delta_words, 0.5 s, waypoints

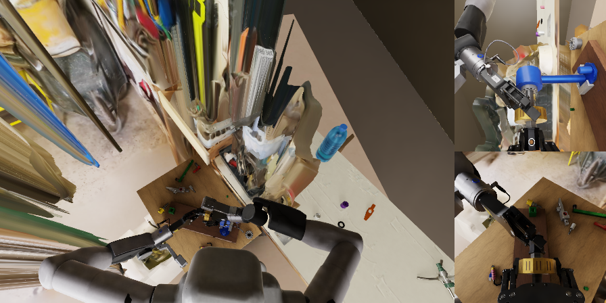R -70 1104 290, -67 72 19, 27 0 96, 58. L -107 1104 299, 84 1 55, 0 100 -1, 24. Camera 1202, 1 88 47, 100 -1 0

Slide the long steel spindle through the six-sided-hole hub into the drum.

R right 0 tipaway 0 close 41 L right 12 near 4 tipaway 0 close 24
